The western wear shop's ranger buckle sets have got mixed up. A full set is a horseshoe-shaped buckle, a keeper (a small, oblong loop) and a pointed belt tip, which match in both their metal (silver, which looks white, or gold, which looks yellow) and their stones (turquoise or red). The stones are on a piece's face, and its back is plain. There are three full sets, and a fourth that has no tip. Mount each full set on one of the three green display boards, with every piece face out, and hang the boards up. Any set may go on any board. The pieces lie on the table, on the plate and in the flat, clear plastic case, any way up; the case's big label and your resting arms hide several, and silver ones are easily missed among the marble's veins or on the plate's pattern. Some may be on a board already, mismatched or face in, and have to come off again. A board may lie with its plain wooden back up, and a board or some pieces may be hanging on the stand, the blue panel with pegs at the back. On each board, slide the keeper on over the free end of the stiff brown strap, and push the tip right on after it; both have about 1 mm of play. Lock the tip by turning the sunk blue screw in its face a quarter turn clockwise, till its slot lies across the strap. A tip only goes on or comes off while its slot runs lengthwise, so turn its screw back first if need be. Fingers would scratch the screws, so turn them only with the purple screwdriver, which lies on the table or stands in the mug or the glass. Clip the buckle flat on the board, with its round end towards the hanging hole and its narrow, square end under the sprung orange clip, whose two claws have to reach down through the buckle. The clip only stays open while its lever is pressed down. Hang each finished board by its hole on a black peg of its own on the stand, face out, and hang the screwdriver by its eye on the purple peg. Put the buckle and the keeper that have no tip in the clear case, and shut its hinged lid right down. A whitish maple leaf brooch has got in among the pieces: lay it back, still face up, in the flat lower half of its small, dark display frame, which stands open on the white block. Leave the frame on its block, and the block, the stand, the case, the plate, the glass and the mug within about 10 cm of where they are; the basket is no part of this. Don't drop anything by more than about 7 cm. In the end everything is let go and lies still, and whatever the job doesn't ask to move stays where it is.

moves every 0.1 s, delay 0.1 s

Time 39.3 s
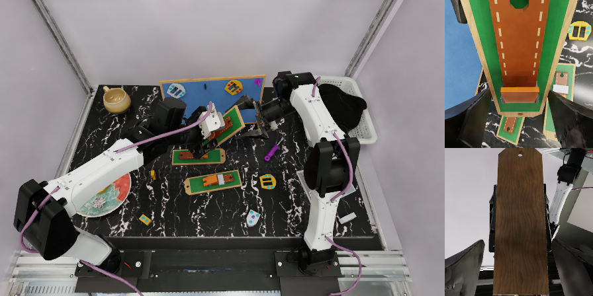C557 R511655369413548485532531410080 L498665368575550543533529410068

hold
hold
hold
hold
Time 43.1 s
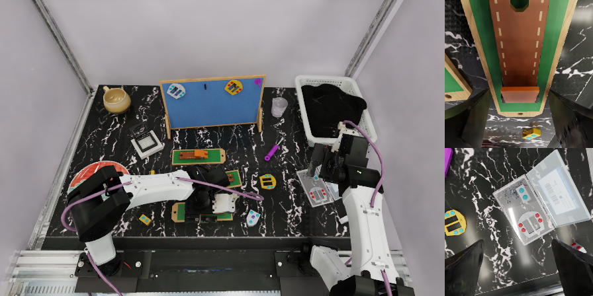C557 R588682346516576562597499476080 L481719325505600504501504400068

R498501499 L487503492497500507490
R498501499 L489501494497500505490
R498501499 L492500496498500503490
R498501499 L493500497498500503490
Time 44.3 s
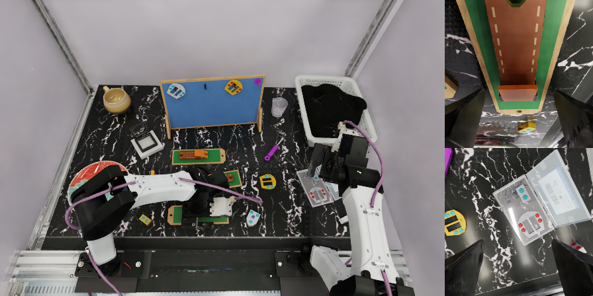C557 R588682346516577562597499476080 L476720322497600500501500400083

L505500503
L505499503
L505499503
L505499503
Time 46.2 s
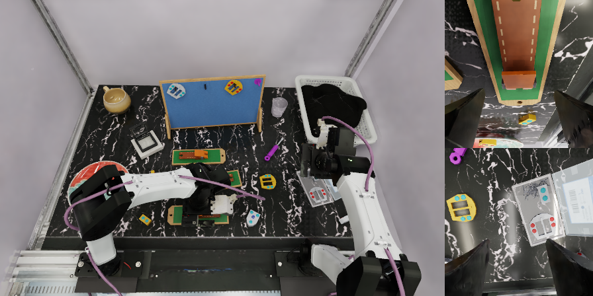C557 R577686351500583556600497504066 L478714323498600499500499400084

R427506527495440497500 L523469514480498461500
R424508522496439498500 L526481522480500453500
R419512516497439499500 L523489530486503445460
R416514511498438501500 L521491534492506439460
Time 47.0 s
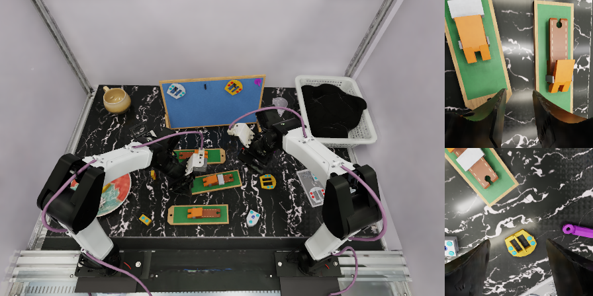C557 R529699361459590515534500594066 L480709342572567484498479402026

R432519484499454506500 L489497520519504459500
R448514486500464505500 L487505509514502471500
R470505491500478505500 L494504500508503481500
R484498494500487505500 L501498497505504487500
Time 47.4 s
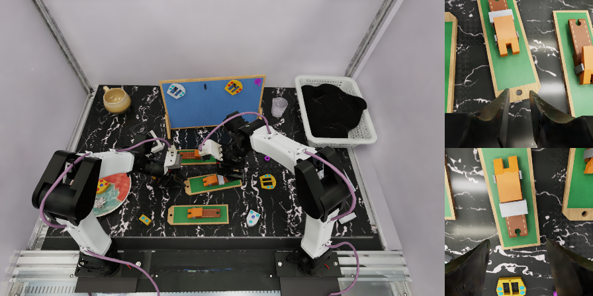C557 R509707357455589495491501600066 L474712350591542494496495400022

R492495497499493504500 L505492498504504490500
R493494497499496503500 L505492496501503492500
R494495497498497503500 L504493495500503493500
R494495497498498503500 L503494494499502493500
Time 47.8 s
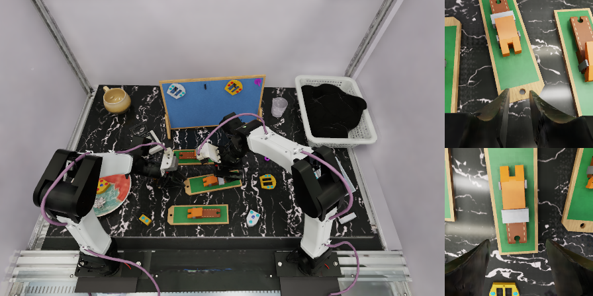C557 R507707356454588493484500599066 L474712351592538495494500400022

R495496498498498503500 L502496494498502494500
R496498497 L501498495498501496500
R498500497 L500499497
R500501498 L499501498
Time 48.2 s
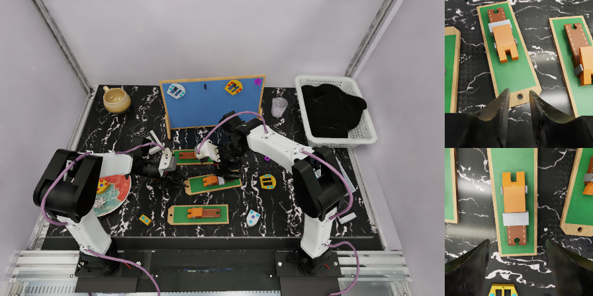C557 R506706356452587491482500598066 L475710350594533493492500400022

hold
L499502499
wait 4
R495510504503499502500 L501503504502500500500
R489520507505499505500 L502505507505500499500
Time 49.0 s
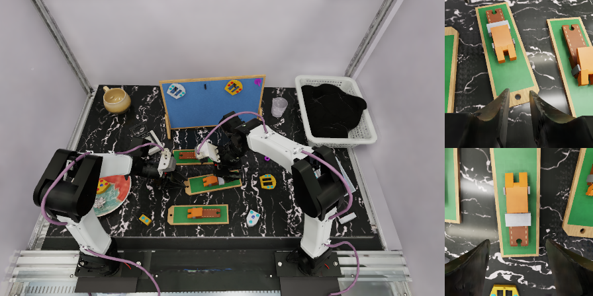C557 R506706355451587490482501598066 L475711349594532493492499400022

R491529502503498504500 L502512506505499499500
R495536495500498501500 L501517505504499499500
R496527494 L499520501501498501500
R496515496 L498520500498498503500
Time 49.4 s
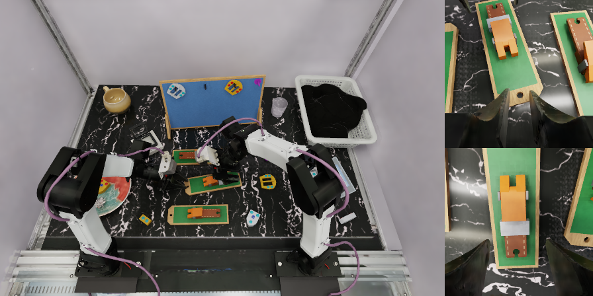C557 R505713356450586491481500598066 L475715349595532494493502400022

R496506498 L497516499498497504500
R498504498 L496517499497497506500
R499504497 L495518498497497507500
R499504496 L495520498496497508500
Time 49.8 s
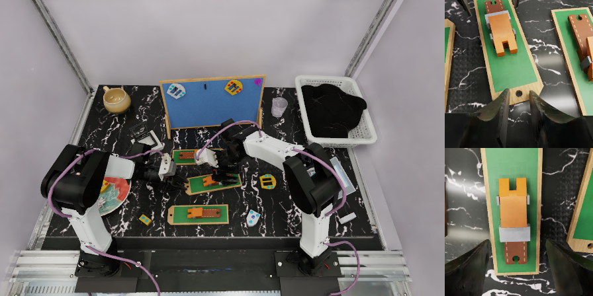C557 R504715356450586491481499598066 L476717349595530494493501400022

R499503496 L495520498496497508500
R499501498 L495520498497497508500
L494520497497497509500
R500498501 L494520497497497509500
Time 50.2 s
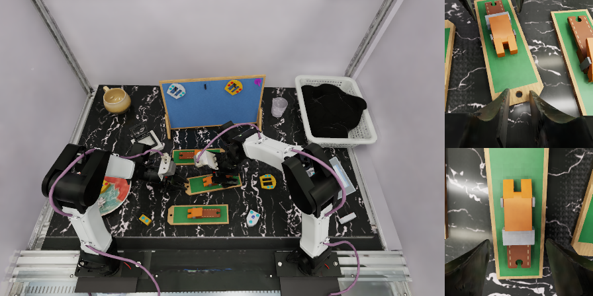C557 R504716355450586490480500598066 L476717349596529494493501400022

R500497501 L494520497497497509500
R500497501 L494520497497497509500
R500497501 L494520497497497509500
R500497501 L494520497497497509500
R500498501 L494520497497497510500
R500498501 L494520497496497510500
R500498501 L494520497496497510500
R500498501 L494520497496497510500
R500498501 L494520497496497510500
R500498501 L494520497496497510500
R500498501 L494520497496497510500
R500498500 L494520498497497510500
R500498500 L494520497496497510500
R500498500 L494520497496497510500
R500498500 L494520497496497510500
L494520497496497510500
L494520497496497510500
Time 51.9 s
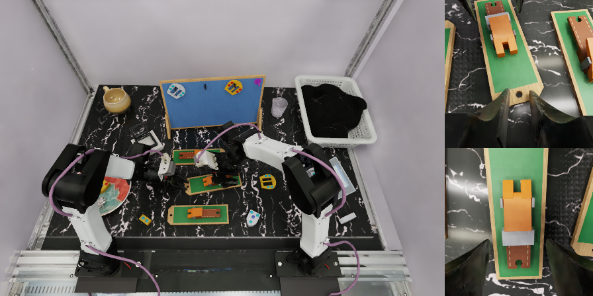C557 R504716355450586491480499598066 L476717349596528494493501400022

L494520497496497510500
R500501500 L494520498496497510500
L494520497497497510500
R499503501500501501500 L494520498497497510500
R499504501 L494520497496497510500
R498506501 L494520497496497510500
R498508500 L494520497496497510500
R498510500 L494520497496497510500
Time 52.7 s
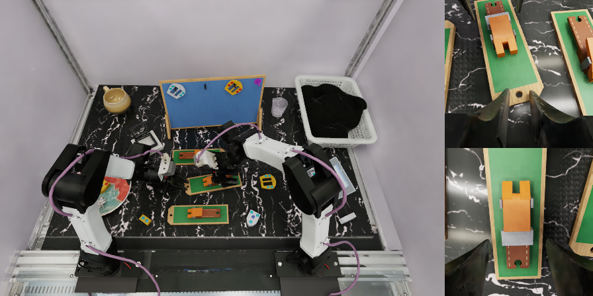C557 R503716355449586491480498598066 L476717349596528494493501400022

R499512499 L494520497496497510500
R500513498 L494520497496497510500
R500514497 L494520497496497510500
R500513497 L494520497496497510500
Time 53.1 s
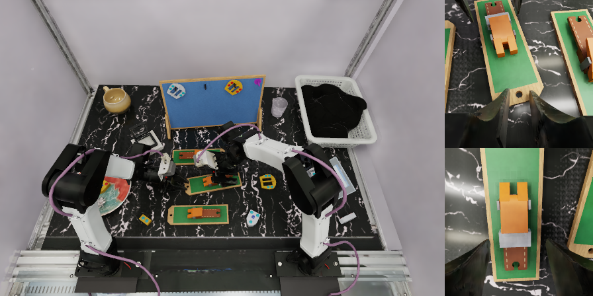C557 R503716356449585492480497598066 L476717349596528494493501400022

R500512497 L494520497496497510500
R500511497 L494520497496497510500
R500511497 L494520497497497510500
R500511496 L494520498496497510500
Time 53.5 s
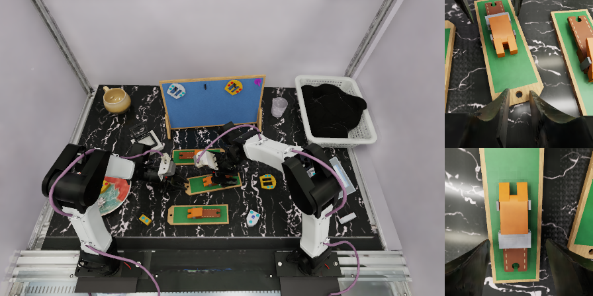C557 R503717356448585492480497598066 L476717349596528494493501400022

R500511496 L494520497496497510500
R501510497 L494520498496497510500
R500508498 L494520497496497510500
R500506499 L494520497496497510500
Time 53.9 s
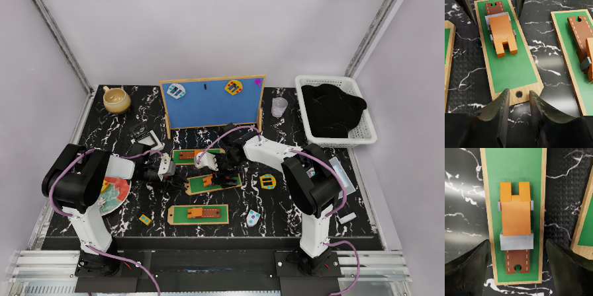C557 R503718355448585492481497598066 L476717349596528494493501400022

R500506498 L494520497496497510500
R501505498 L494520497496497510500
R501503499 L494520497496497510500
R501502499 L494520498497497510500
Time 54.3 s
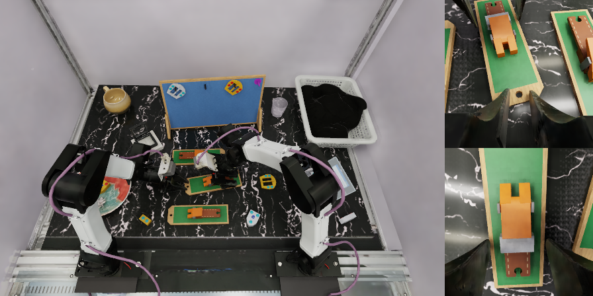C557 R503719355448585492481498598066 L476717349596528494493501400022

R501502499 L494520497496497510500
R501502499 L494520497496497510500
L494520497496497510500
L494520497496497510500
L494520497497497510500
L494520498497497510500
L494520498496497510500
L494520497496497510500
L494520497496497510500
L494520497497497510500
L494520497496497510500
L494520497496497510500
R500501499499500499461 L494520497496497510500
R501501499500500499461 L494520497496497510500
R500501502501500499472 L494520497496497510500
R501501502501500499490 L494520498496497510500
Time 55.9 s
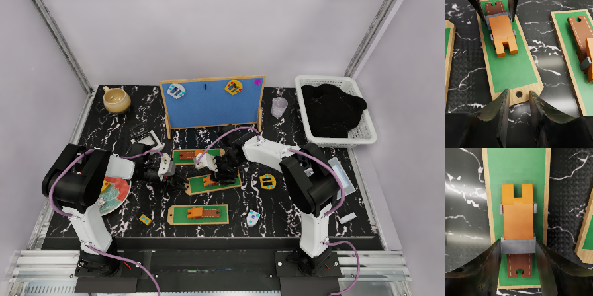C557 R503719354448585491481499598038 L476717349596528494493501400022

R501501502501500499490 L494520498497497510500
R501501502501500499490 L494520498497497510500
R501501502 L494520497496497510500
R501501502 L494520497496497510500
R501501502 L494520497496497510500
R501501502 L494520498497497510500
R501501502 L494520497497497510500
R501501502 L494520497496497510500
R501501502 L494520498496497510500
R501501502 L494520497496497510500
R503501503 L494520497497497510500
R506501503 L494520498497497510500
R509501504 L494520497496497510500
R512501504 L494520498496497510500
R512501503 L494520497496497510500
R515501503 L494520497496497510500
R517501503 L494520498497497510500
R520501504501501497490 L494520497497497510500
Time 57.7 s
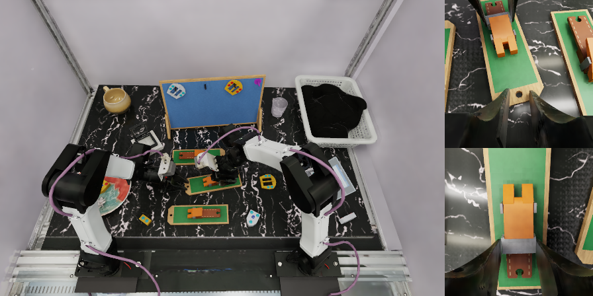C557 R503719354446584490480499598038 L476717349596528494493501400022

R522502504501501496490 L494520498496497510500
R525502505501501495490 L494520497496497510500
R526502505501502494490 L494520497496497510500
R529502505501503493490 L494520498497497510500
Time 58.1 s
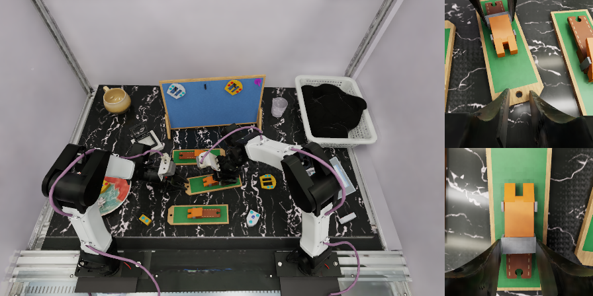C557 R503719354444582488478499598038 L476717349596528494493501400022

R532502506501503493490 L494520498497497510500
R534502506502503492490 L494520497496497510500
R536502507502503492490 L494520497496497510500
R538502508503503491490 L494520497496497510500
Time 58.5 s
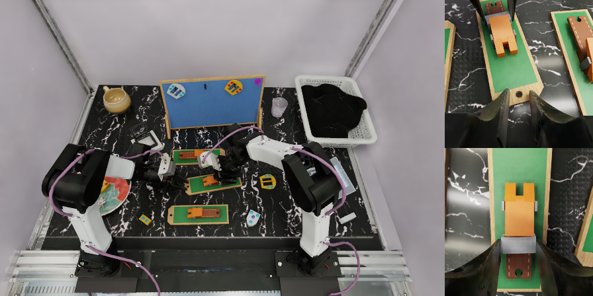C557 R503719354441580487477499597038 L476717349596528494493501400022

R541502508503504490490 L494520498497497510500
R542502509503504489490 L494520497496497510500
R543502509503504488490 L494519497496497510500
R543502509503504488490 L494518498497497509500
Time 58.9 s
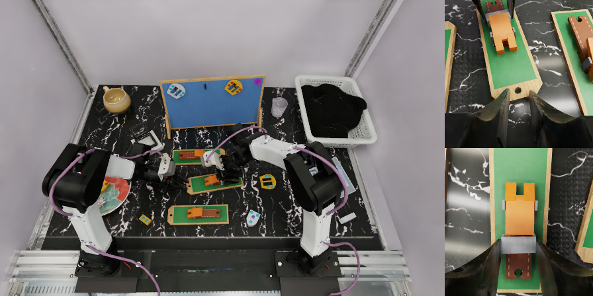C557 R504718355440579487477499597038 L476717349596528494493502400022

R544502509503504487490 L493518498496497509500
R546502509503504487490 L493518498496497509500
R547502510503504487490 L493518497495497509500
R547502510504505486490 L493518497495496510500
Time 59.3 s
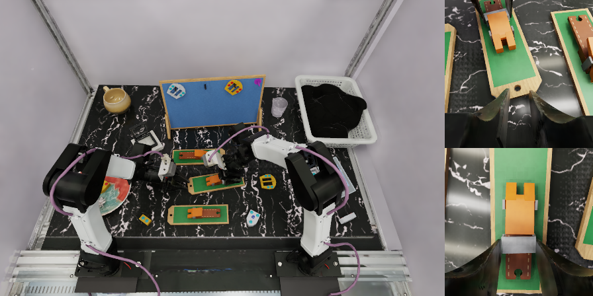C557 R506718355439578486476499597038 L476717349596528493492504400022

R546502510504505486490 L492518497495496510500
R543503509504505486490 L493515498495496508500
R533502505503503487490 L494511498496497506500
R528502504503502488490 L495511498496497506500
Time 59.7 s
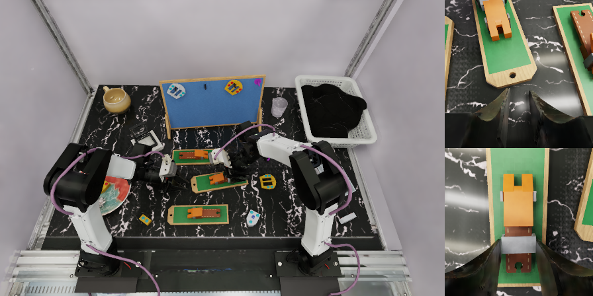C557 R511718357440579488479499598038 L476718349595530494493502400021

R527502503503502488490 L495511497497498506500
R527502504503502488490 L495511497497498506500
R527502504503502488490 L495511497497498506500
R527502504503502488490 L495511497497498506500
R527502504503502488490 L495511497497498506500
R525502503503502488490 L497506497497499504500
R523502502503502488490 L498502496497499502500
R520501502503502488490 L500493500500500501500
R517501501502502488490 L503483503503501500500
R513500501502502487490 L513481507504500500500
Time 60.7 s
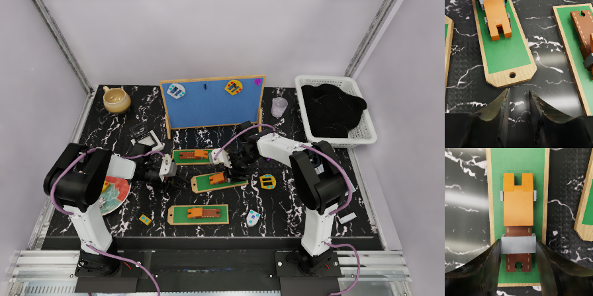C557 R511718357440579488479499598038 L476718349595531494493501400021

R511500501502503487490 L523479512506500499500
R508499502502503488490 L526481511504500499500
R505498501501503490490 L526483506502501497500
R504498500500503491490 L518483506502501496500
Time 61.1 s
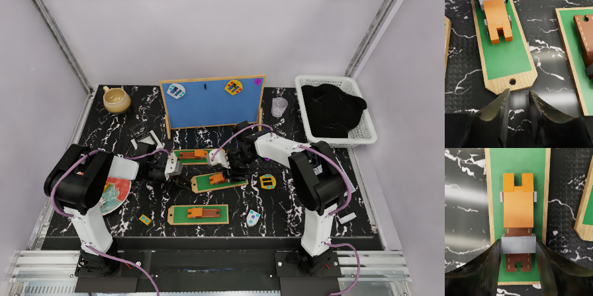C557 R511719357444582489479499598038 L478718349594535494494498400021

R500500500500500500490 L500500500500500500500
R500500500500500500490 L500500500
hold
L501499499
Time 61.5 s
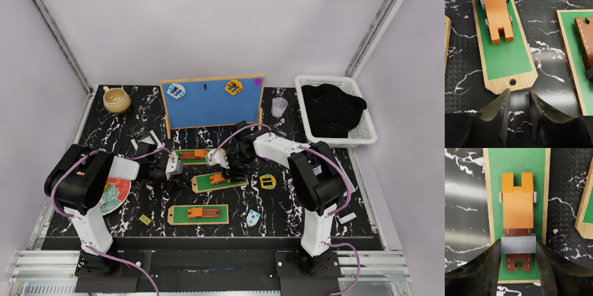C557 R511719357446584490480499598038 L479718349594535494495496400021

hold
R502500499499500498490 L499497499
R503500499499501495490 L498495498500501500500
R502499499499501494490 L497490497
R500497500500501493490 L497485496
R500497500500501494490 L497480497
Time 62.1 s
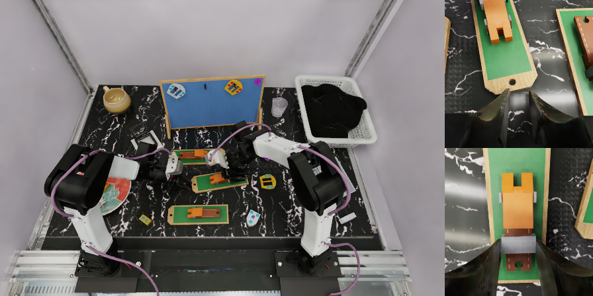C557 R511719357447584490480499598038 L478718349593535494495497400021

R501497500500501495490 L498475499
R502498500499501496490 L499473503502500498500
R502497500500501496490 L502471508506500496500
R502497500500501496490 L504471512508501494500
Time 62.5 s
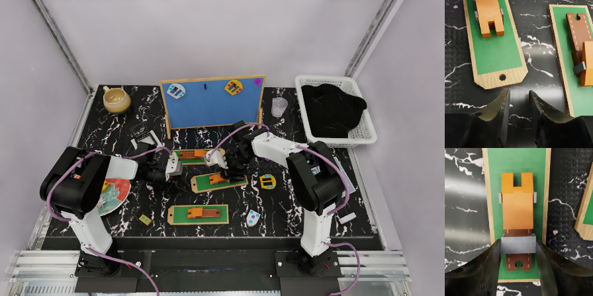C557 R511719357449585490480500598038 L476718346591540492496490401021

R502497500500501496490 L505471514509501493500
R502497500500501496490 L506471514509502492500
R502497500500501496490 L506471514510502492500
R502497500500501496490 L507471514510502492500
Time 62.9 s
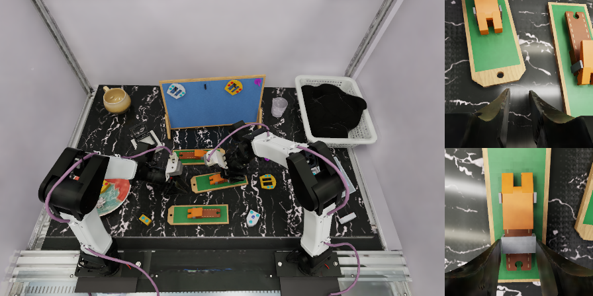C557 R511719357449585490480500598038 L476718346591541492497489401021

R502497500500501496490 L507471515510502492500
R502497500500501496490 L507472514510502492500
R502497500500501496490 L507476513509502492500
R502497500500501496490 L506484506506502493500
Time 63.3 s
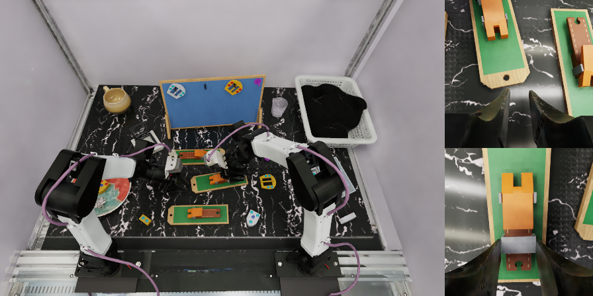C557 R511719357449585490480500598038 L476714348591540494497493400021

R502497500500501496490 L505492501503502495500
R502497500500501497490 L503497500502502497500
R502497500500501497490 L502499500
R502497500500501496490
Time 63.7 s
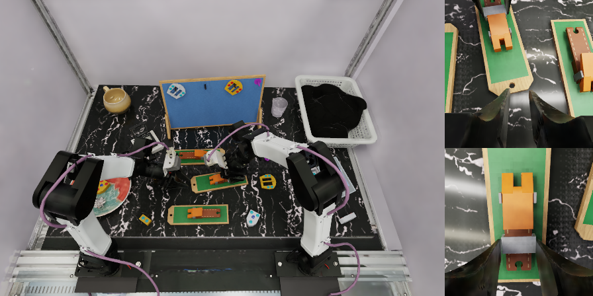C557 R511719357449585490480500598038 L477711349593536494495497400021

R502497500500501496490
R502497500500501497490
R502497500500501497490 L500502500
R502497500500501497490 L500502500
R502497500500501497490 L500502500
R502497500500501497490 L500502500
R502497500500501497490
R502497500500501497490 L500502499
R502497500500501497490 L500502499
R502497500500501497490 L499502499
R502497500500501497490 L500502499
R502497500500501497490 L500502499
R502497500500501497490 L506500504504500498500
R502497500500501497490 L513498510508501495500
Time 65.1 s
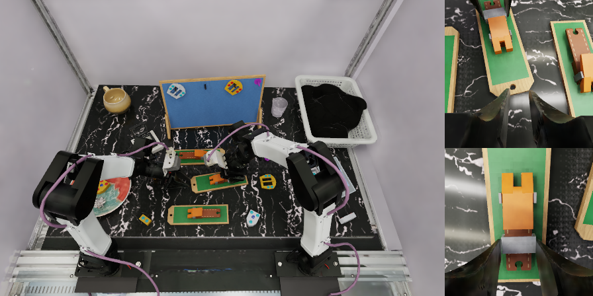C557 R511719357449585490480500598038 L478710349593535494495498400021

R502497500500501497490 L515501508507501494500
R502497500500501497490 L515506501502502495500
R502497500500501497490 L510507496498501496500
R502497500500501497490 L505505494497501497500
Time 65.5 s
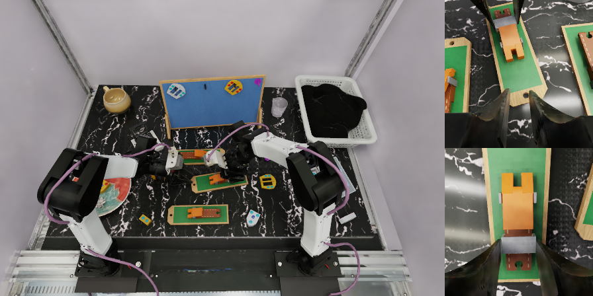C557 R511719357449586490480500598038 L481711353595532496494506400021

R502497501 L502502493497501498500
R502497501 L501502492497501498500
R501497502 L501502491497501499500
R501497502 L501503491497501499500
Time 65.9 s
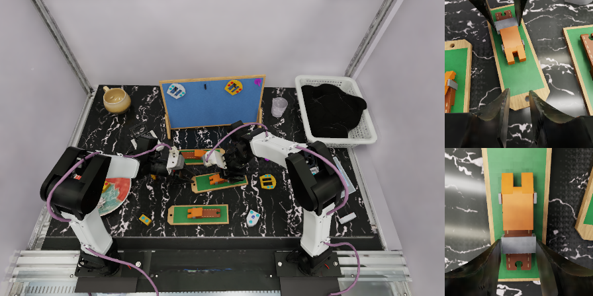C557 R511719357451587490480500598038 L482711354595531496494506400021

R501497502 L500503492497501499500
R501498502 L500502494
R501498502 L500501497
R501498502
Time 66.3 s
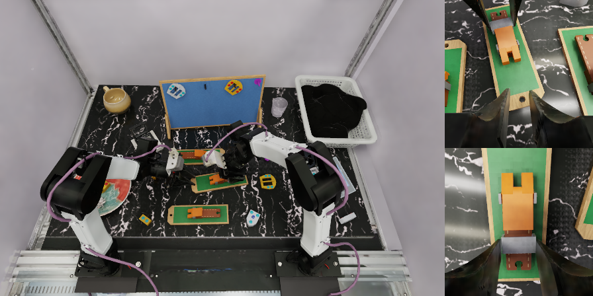C557 R511719357451587490480500598038 L482711352595530495493504400021

R501498502
R500498502
R500498501
R499498501
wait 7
L500502502501499500500
L499505504
L498510505501498501500
L498514506
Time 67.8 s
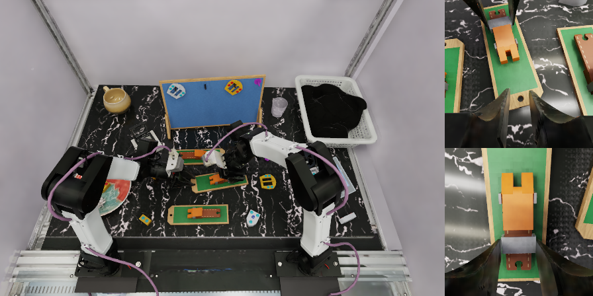C557 R511719357452587490480500598038 L482713351595529495493503400021

L496517504500497502500
L495519503498496504500
L494517502498496505500
L494517502497495506500
